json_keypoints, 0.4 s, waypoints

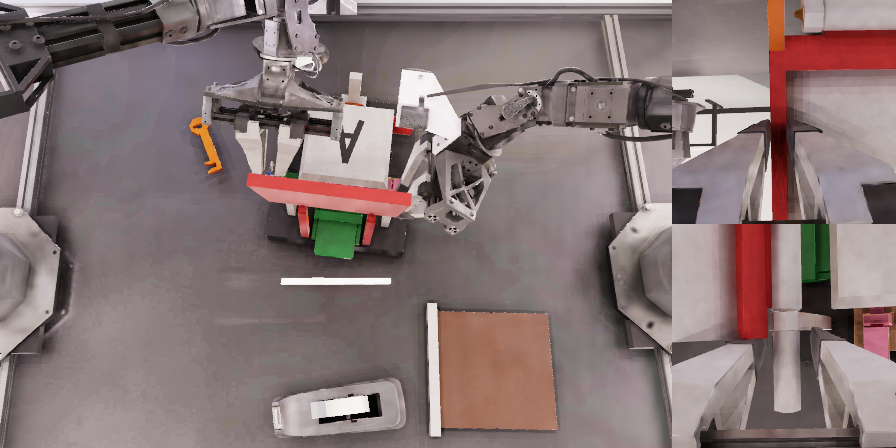R 81 -89 104, -24 57 -79, 92 -13 -37, 25. L 86 79 157, -76 11 -64, -14 -99 0, 8. Camera -161 14 798, 30 -2 -96, -1 -100 1
{"right": {"points": [109.6, -157.2, 198.3, 60.5, -85.6, 112.5, 102.0, -91.7, 95.6]}, "left": {"points": [177.5, 66.3, 233.7, 84.1, 65.3, 157.0, 88.1, 93.3, 157.0]}}

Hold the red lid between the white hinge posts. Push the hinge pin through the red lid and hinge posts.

{"right": {"points": [113.3, -170.9, 208.1, 62.1, -101.1, 121.9, 103.4, -107.3, 104.3]}, "left": {"points": [177.2, 66.2, 233.7, 82.5, 55.6, 157.1, 89.1, 101.7, 156.8]}}
